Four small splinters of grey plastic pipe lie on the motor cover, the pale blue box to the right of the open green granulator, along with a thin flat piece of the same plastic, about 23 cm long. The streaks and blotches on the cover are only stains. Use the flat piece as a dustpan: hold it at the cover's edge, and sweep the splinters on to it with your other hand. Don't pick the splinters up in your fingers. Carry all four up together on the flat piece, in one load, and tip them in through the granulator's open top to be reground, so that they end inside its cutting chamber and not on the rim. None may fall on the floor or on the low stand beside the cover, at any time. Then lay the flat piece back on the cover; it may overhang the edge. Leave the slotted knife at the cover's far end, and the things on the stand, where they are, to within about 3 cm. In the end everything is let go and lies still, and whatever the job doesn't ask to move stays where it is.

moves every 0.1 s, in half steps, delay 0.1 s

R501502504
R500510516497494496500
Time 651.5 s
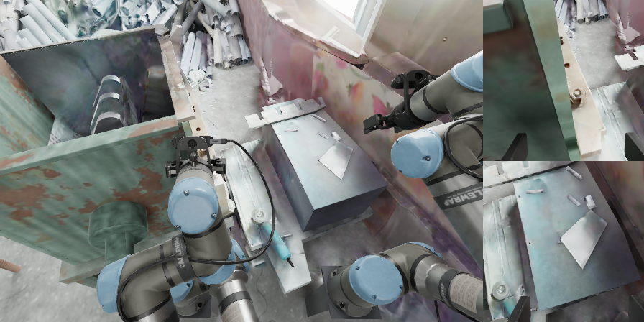C552 R600623374499588547600501500087 L463623350483559579598511514088

R503522536495488491500
R503538554492482487500
R508548572490478483500
R513564583487472482500
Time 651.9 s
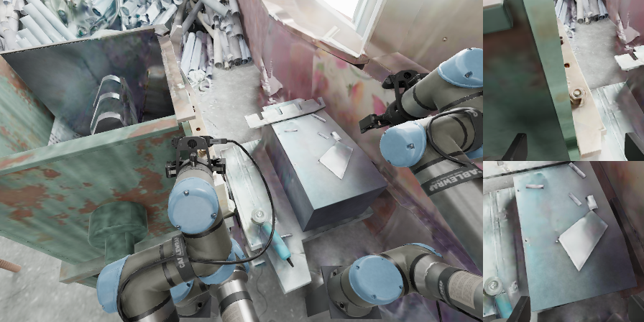C552 R601628380501590544600495508087 L463623350483559579598511514088

R518580592483468478500
R527598597483464478500
R533612598481462478500
R541628597479458481500
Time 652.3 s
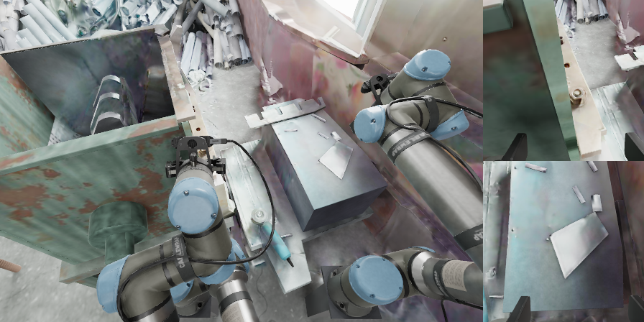C552 R605643397505593535594484529087 L463623350483559579598511514088

R546640591478456483500
R552650584476456485500
R558658571476456487500
R559660561476458489500
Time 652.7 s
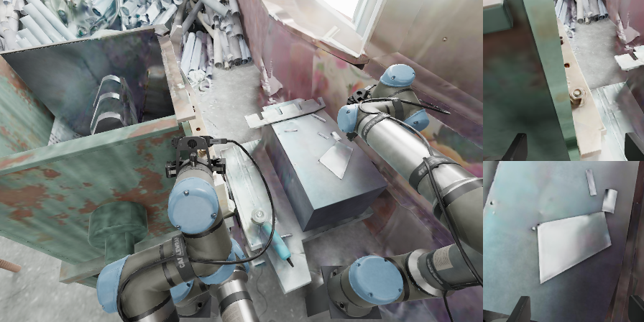C552 R612665411507597525583481553087 L463623350483559579598511514088

R561658546479458493500
R557652535479462495500
R556642523481466496500
R548626514484470498500
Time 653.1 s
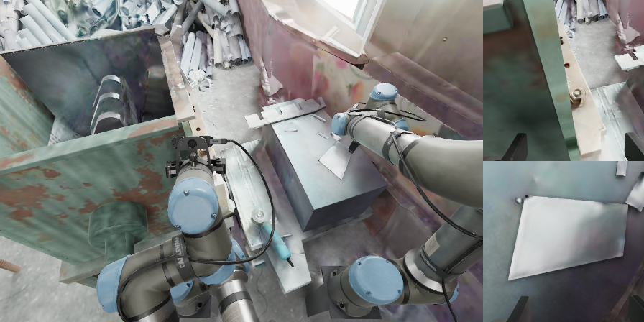C552 R624697420507599511563487576087 L463623350483559579598511514088

R541604507488476500500
R529576502490482501500
R516548502494490501500
R506522503
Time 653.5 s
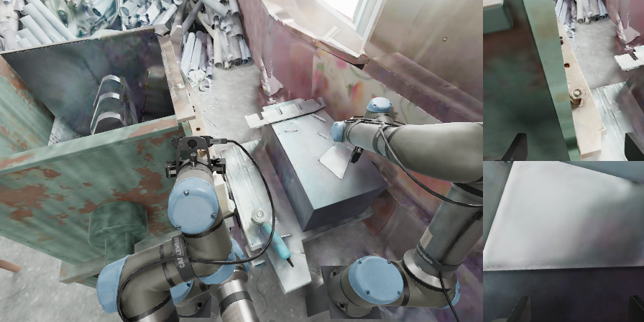C552 R630715421506600504552493585087 L463623350483559579598511514088

R502506502
hold
hold
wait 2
R503504506500500500474 L508504497494504499460
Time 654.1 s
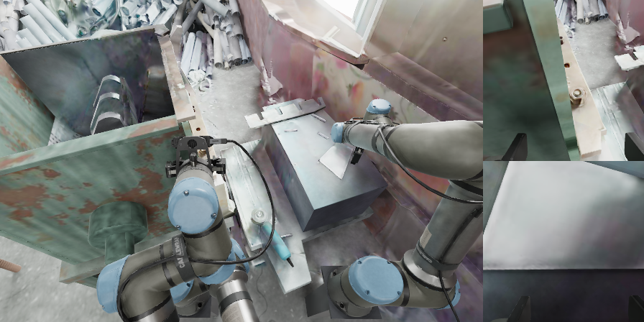C552 R631716421506600504551494586087 L463623350483559579598511514088

R505508507500500500474 L518506496490510499460
R510516515500500500476 L524508495486514500460
R512520517500500500493 L524508495486516500464
R513522520 L524510495486514498478
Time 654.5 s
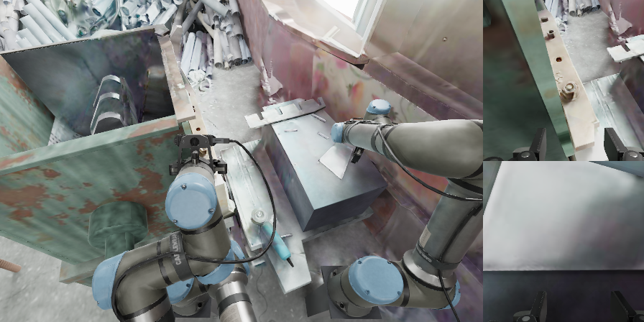C552 R632718422506600504551494586061 L465623349486562577599511509056

R513522518 L524508495488514498489
R510526515 L524508495490514497500
R508530511 L524508495490516499500
R503526506 L524510495490514497500
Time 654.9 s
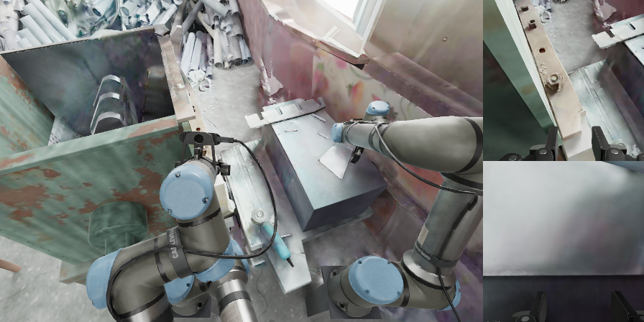C552 R634722425506600504551494586062 L470625348495569572599510498035

R503520504 L524508495490516499500
R495510507 L524508495490514497500
R489508508 L524508495490516499500
R477504511500498500500 L524508495492516497500
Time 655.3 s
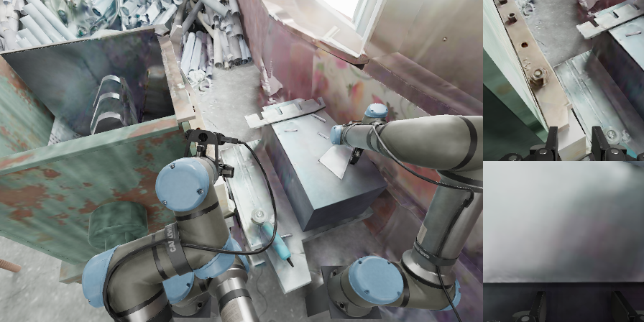C552 R634725426506600504551494586062 L474627347502574568599509488035

R471502512500494500500 L524508495492516499500
R468502514500492498500 L524506497494516499500
R467502512500492498500 L526508497494518499500
R467504512500492500500 L522508497494518499500
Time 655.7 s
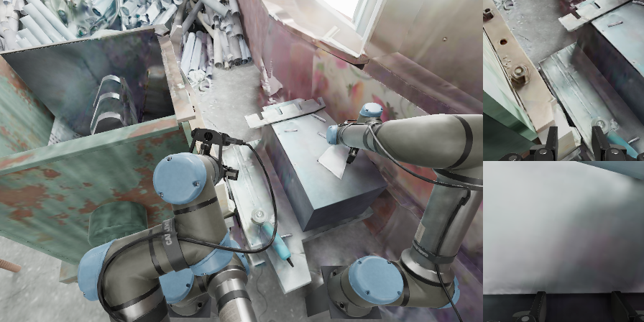C552 R630726428507600504548493588062 L478629346509577563597507477035

R467504510500492500500 L524506497494518499500
R500500500500500500500 L500500500500500500500
R500500500 L500500500500500500500
R533498488 L496500501
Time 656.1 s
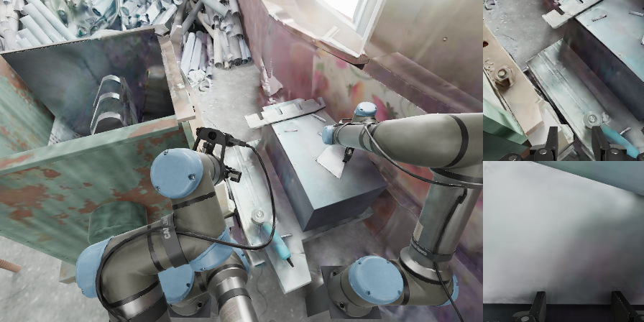C552 R626726430507600505545493589062 L481629346513578561595506471035

R527500490 L508502499
R508498497
hold
hold
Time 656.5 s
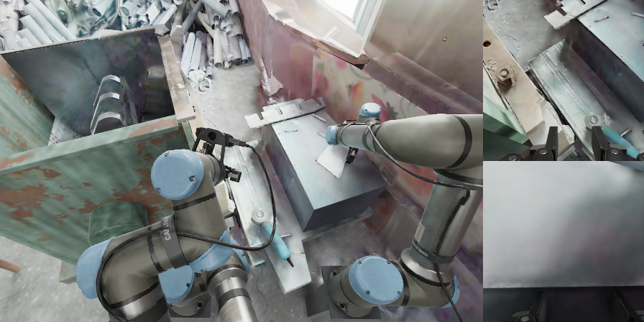C552 R630726428507600504547493588062 L481629346514578561595506471035

hold
R502498500
R504500499
R506502497
R506502497
R504504497500498500500
hold
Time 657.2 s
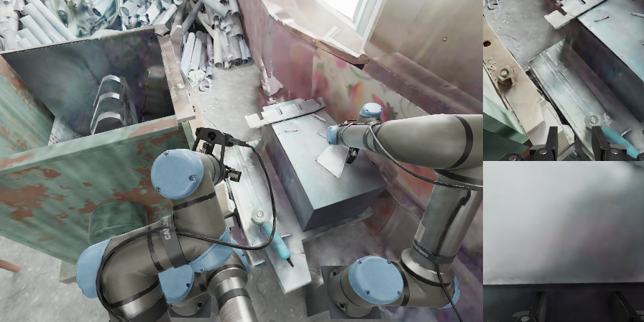C552 R631726428507600504547493588062 L481629346514578561595506471035

hold
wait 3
R502502500
R502504500
hold
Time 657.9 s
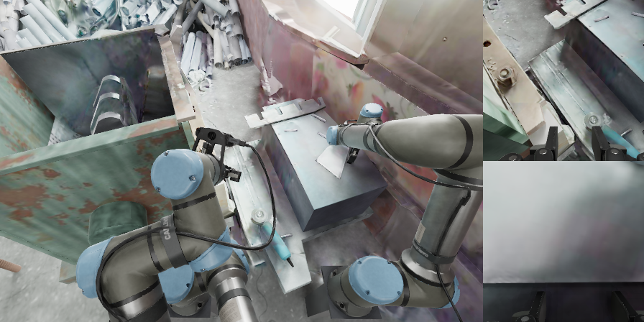C552 R631726428507600504546493588062 L481629346514578561595506471035

hold
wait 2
L506504499498508500500
L514508498496514503500
R500498500 L520512499496520503500
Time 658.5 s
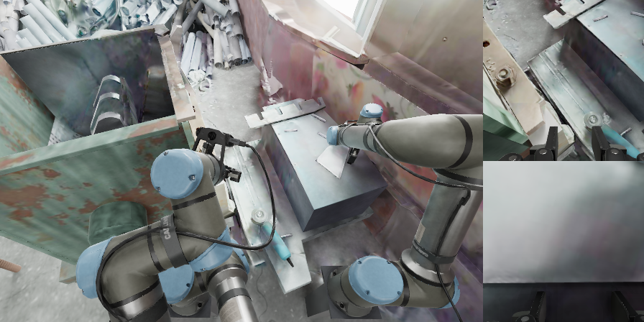C552 R631726428507600504546493588062 L481630346515579560595506468035

L522512499496520503500
R492498503 L520514501499520504500
R487498508 L522514501499522504500
R475498511500498500500 L521514503501522506500
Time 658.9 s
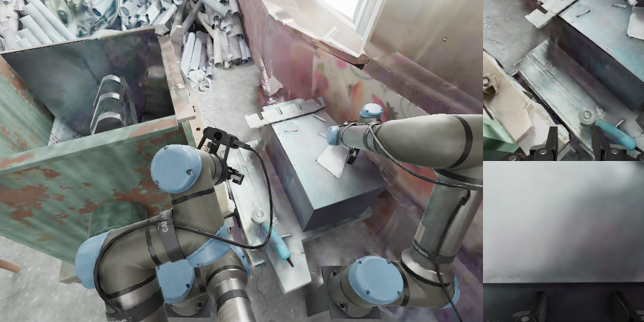C552 R631726428507600504546493588062 L485631346520580557590508457035

R471500512500496500500 L519514504501522506500
R467502510498492500500 L517516506505522507500
R469502510498492500500 L515518506505522509500
R469502510498492500500 L515518508508522511500
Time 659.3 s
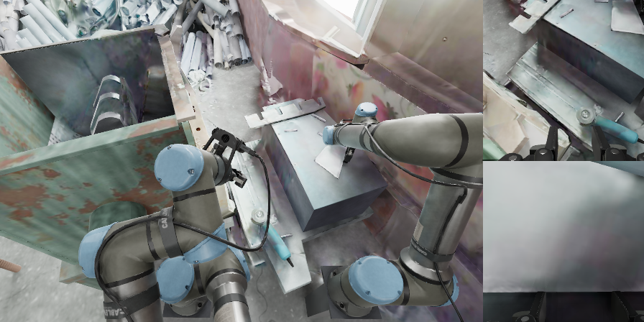C552 R626726430507600504544493590062 L488634347524580555583512445035

R469502510500492500500 L515518508510522513500
R469502508500492500500 L510518511512522515500
R467502508500492500500 L508520513512522517500
R469502508500492500500 L508518513512520517500
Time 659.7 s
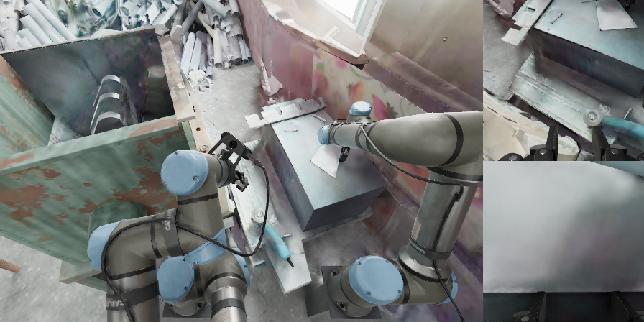C552 R621726431507600504539494592062 L491636349526578557573523436035

R469502508500492500500 L508518513512520517500
R469502508500492500500 L506516513513518518500
R467502507500492500500 L506516513513518518500
R467502507500492500500 L506518513513516518500
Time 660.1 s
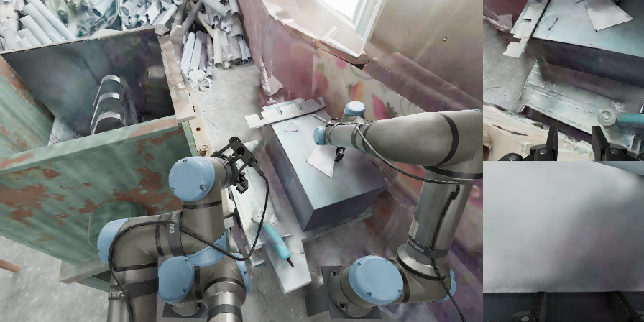C552 R616727433506600504535494593062 L492639351524576560563534430035

R467502508500492498500 L504516514515518518500
R467502507500492498500 L504516516515518518500
R469502506498492498500 L504516516515516518500
R468502504498492500500 L504516518515516520500
